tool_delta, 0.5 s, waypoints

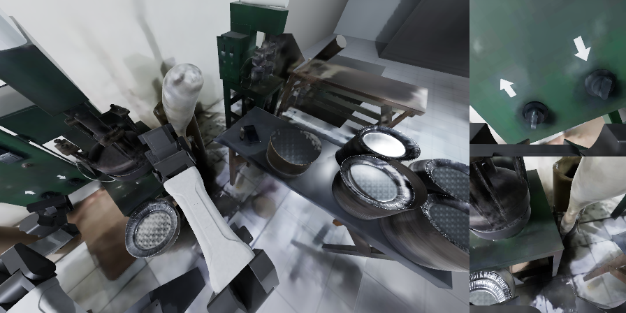R -223 440 266, -46 65 61, 80 1 60, 74. L -889 672 183, -69 2 73, 65 48 60, 45. Camera 674, 0 82 57, 100 0 0

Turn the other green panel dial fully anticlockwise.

R500500500500500500500 L549540479501501492511
